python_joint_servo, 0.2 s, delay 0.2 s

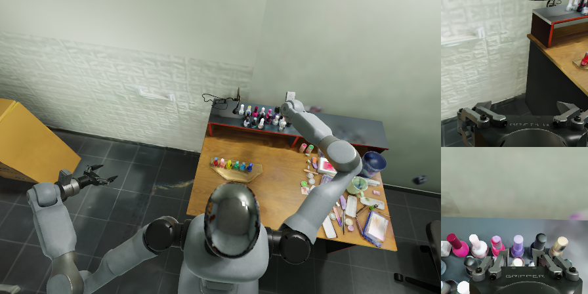R joints -132 -60 77 67 144 -30 28, 772 -273 275, 63 -3 -78, -5 -100 0, 36. L joints 136 -39 -113 -91 -40 23 76, 302 586 280, 70 -40 -59, -49 -87 1, 102. Camera -145 31 1321, 52 2 -85, 8 -100 2
right.servo_j([-2.305, -1.050, 1.351, 1.173, 2.516, -0.526, 0.495])
right.gripper.move(0.036)
left.servo_j([2.379, -0.687, -1.977, -1.594, -0.694, 0.408, 1.328])
left.gripper.move(0.102)

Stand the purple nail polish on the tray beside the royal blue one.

right.servo_j([-2.369, -1.093, 1.348, 1.084, 2.496, -0.517, 0.446])
right.gripper.move(0.037)
